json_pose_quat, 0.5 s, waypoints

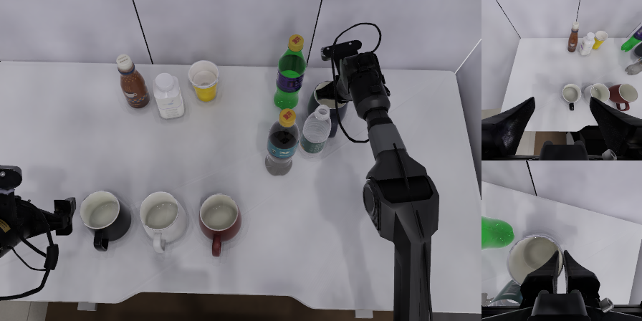R 573 -253 83, 35 -11 -93, 19 -96 19, 8. L 227 308 264, 60 1 -80, 1 -100 0, 99. Camera 17 -29 947, 40 1 -92, 4 -100 0
{"right": {"position": [0.573, -0.253, 0.083], "rotation": [0.078, 0.976, 0.109, 0.172], "gripper": 0.008}, "left": {"position": [0.227, 0.308, 0.264], "rotation": [0.003, -0.949, -0.006, -0.314], "gripper": 0.099}}

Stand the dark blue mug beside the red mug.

{"right": {"position": [0.575, -0.260, 0.115], "rotation": [0.077, 0.974, 0.106, 0.187], "gripper": 0.000}, "left": {"gripper": 0.100}}
